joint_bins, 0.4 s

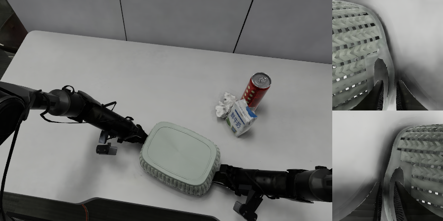R joints 3 109 -25 91 43 104, 225 -143 16, 12 71 -70, 10 69 72, 11. L joints -15 118 -53 -76 45 -112, 299 72 18, 0 -71 -70, 29 67 -68, 13. Camera 34 -39 710, 48 9 -87, 18 -98 0

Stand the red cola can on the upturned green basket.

111 95 128 74 136 164 31 140 103 127 156 141 112 30
